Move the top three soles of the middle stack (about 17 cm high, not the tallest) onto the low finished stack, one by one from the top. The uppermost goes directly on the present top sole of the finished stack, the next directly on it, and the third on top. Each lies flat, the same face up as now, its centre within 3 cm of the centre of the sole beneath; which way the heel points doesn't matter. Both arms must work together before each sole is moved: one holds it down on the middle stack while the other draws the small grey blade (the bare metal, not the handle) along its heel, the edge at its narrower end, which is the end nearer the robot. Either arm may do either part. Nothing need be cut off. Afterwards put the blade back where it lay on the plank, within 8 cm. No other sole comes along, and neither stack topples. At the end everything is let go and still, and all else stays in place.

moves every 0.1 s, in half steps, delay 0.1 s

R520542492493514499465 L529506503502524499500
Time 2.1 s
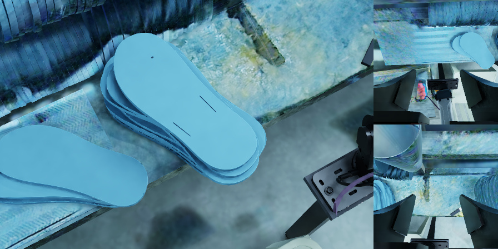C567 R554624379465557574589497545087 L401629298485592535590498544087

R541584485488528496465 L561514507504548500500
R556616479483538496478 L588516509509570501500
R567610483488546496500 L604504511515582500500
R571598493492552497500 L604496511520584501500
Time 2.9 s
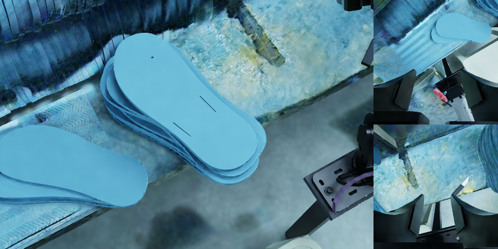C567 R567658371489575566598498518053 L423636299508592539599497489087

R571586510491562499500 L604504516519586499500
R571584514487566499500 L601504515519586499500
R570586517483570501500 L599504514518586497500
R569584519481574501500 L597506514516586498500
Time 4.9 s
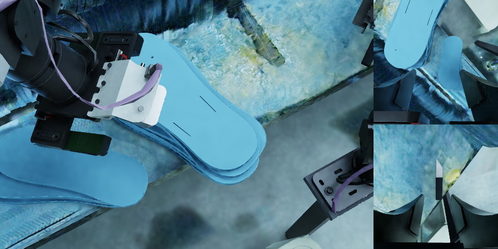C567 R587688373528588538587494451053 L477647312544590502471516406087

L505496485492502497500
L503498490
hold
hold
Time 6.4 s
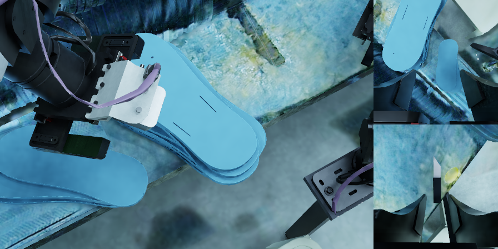C567 R587694371528588538587494450043 L477646310546589498470513405087

R501522508
R500522506
R498524505
R498520505
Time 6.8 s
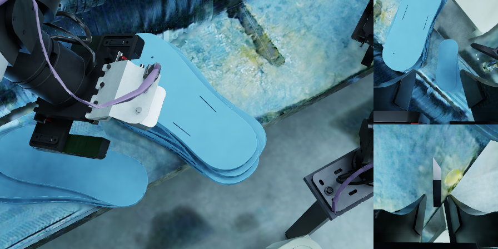C567 R588697371528588538586494450043 L477646310546589498470513405087

R498514505
R498508505
R499508503
R498510501
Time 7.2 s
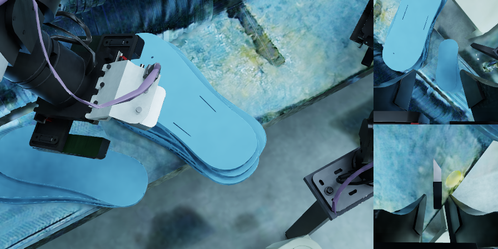C567 R588698372528588539586494450043 L477646310546589498470513405087

R497508499
R497506499
hold
hold
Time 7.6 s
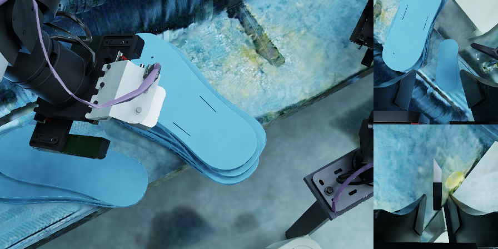C567 R588699372528588538587493451043 L477646310546589498470513405087

hold
hold
hold
R500500500501500502460 L501500502502500499460
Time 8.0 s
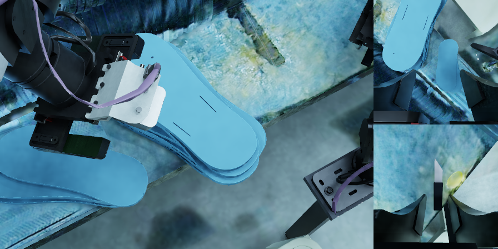C567 R587699372527588538588494452043 L477646310546589498470513405087

R500500500500500500460 L501500502502500499460
R500500500500500500476 L500500500502500499467
R500498500500500500485 L499502498500500500492
R500498500500500500485 L499502498500500500495
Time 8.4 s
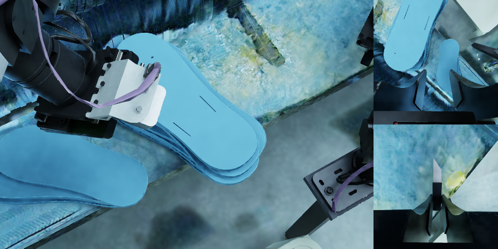C567 R587699372527588538587494452016 L478646310546589499470514406043

R500500500500500500485
hold
L498502496
L498502496
L498502496
L498502496
L498502496
R496476495500496500490 L498500496
R492452490500492500490
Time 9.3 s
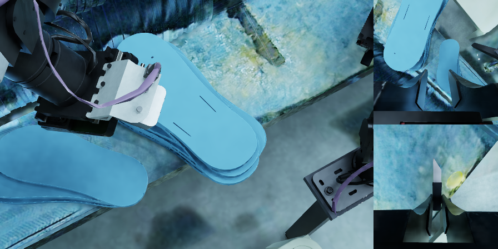C567 R587699372527588538587494452016 L478646310546589499470514406041

R480436472500480500490
R468426459500468500490
R456430445498456501490
R447442429494448500490
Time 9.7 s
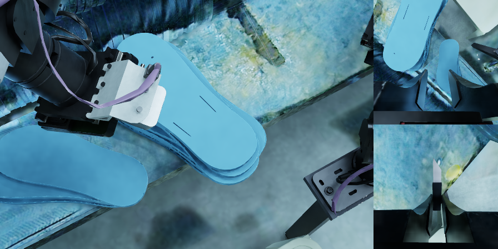C567 R585692368524587543591495459016 L478646310546589499470514406041

R459460441491458499490
R457460438491458499490
R456458434491454499490
R461458447496462500490
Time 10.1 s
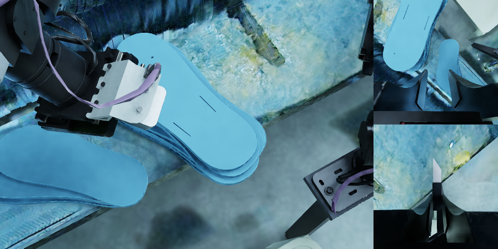C567 R579687359515588546598494480016 L478646310546589499470514406041

R460450445497460499490
R458450439496456500490
R465458447494464500490
R466452443496462500490
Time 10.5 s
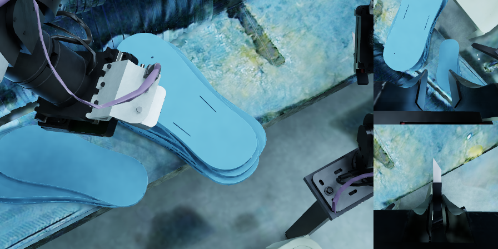C567 R573681352505587548600493501016 L478646310546589499470514406041

R461448436496458500490
R466456445497464499490
R469452441497466499490
R470450437495466498490
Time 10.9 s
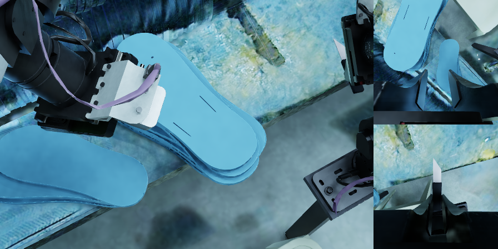C567 R567675345494587548597493524016 L478646310546589499470514406041

R477454449497474499490
R481450447500478500490 L518506523494486500500
R485450443501478497490 L534512547490472502500
R488454451502482499490 L533512549492472501500
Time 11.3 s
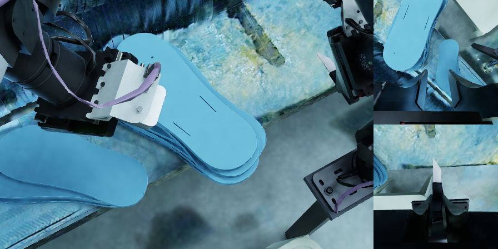C567 R560670336483589543588494546016 L478646310546589499472513405041

R489450453502484499490 L544518566491466504500
R494450453501486497490 L548522575491462504500
R494456459501486497490 L544516571494468502500
R495454461503488497490 L553522567493470503500
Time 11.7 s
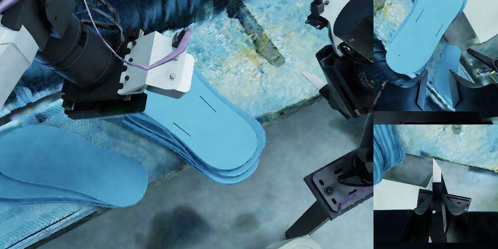C567 R555663327472588538575495566016 L485647316545589499485507401041

R495452461503488497490 L561522564493472503500
R495456467503488497490 L555520555494478502500
R491454467504488498490 L553530550493480503500
R487454464506486498490 L547534546493482503500
